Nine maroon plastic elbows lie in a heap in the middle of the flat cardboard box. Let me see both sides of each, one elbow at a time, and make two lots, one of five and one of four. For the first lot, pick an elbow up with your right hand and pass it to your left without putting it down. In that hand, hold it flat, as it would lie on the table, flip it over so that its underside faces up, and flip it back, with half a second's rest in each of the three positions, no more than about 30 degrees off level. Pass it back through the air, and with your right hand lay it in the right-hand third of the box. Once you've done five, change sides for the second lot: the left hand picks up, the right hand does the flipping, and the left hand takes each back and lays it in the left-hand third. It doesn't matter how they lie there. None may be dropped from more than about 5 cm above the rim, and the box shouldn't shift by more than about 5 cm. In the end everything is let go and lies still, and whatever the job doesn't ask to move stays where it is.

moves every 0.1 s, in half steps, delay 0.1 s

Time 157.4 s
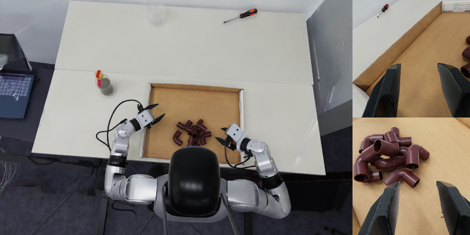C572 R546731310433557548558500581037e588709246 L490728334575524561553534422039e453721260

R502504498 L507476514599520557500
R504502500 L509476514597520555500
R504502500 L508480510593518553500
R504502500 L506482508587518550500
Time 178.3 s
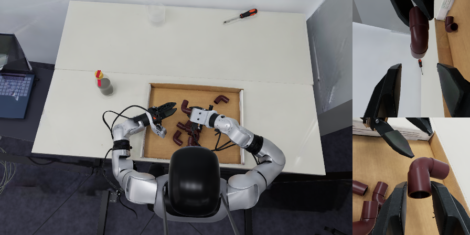C572 R517722328429554545528462588022e584700281 L505721334590501544505599487038e458721273

R496494504 L506502496
R496492504 L504502498
R496492504 L504500498
R498494504 L504500498
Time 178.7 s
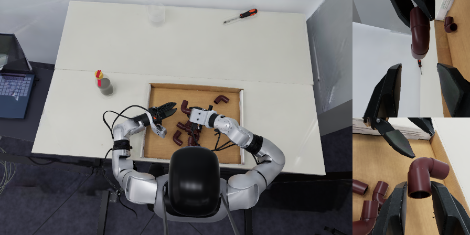C572 R517722328429554545527462588022e583700282 L505721334590502544505599486038e458721273

R500496504
hold
hold
hold
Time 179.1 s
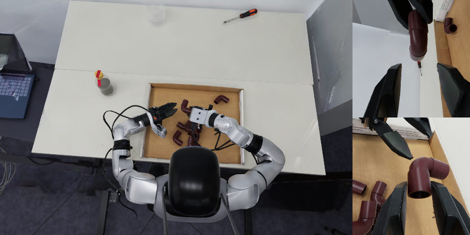C572 R517722329429554546527461588022e583700282 L505721333590502543505599486038e458721273

hold
L504500502500500498500
L510502505
L521502511500500496500
L527506517498498496500
L533508518
